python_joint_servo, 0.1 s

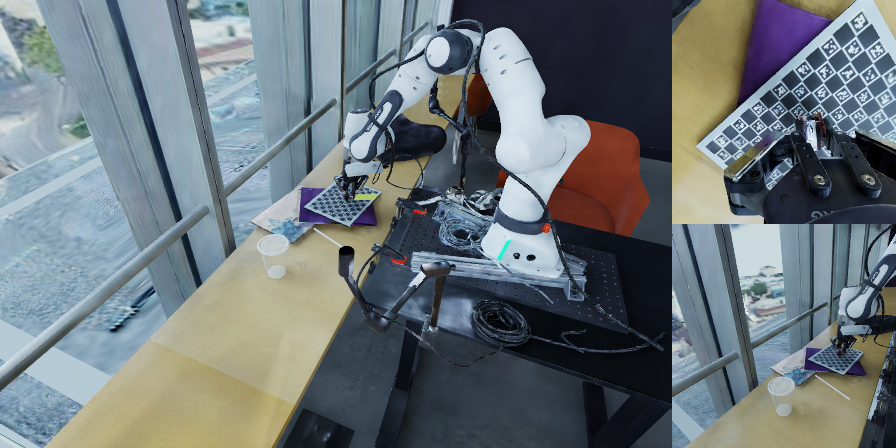R joints -35 50 14 -108 -16 158 33, 583 -197 57, 6 8 -100, 70 71 10, 28. Camera 87 993 935, 33 -71 -62, -91 -42 0
arm.servo_j([-0.610, 0.872, 0.238, -1.881, -0.285, 2.752, 0.583])
arm.gripper.move(0.028)

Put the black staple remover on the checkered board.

arm.servo_j([-0.576, 0.896, 0.213, -1.854, -0.305, 2.776, 0.605])
arm.gripper.move(0.000)
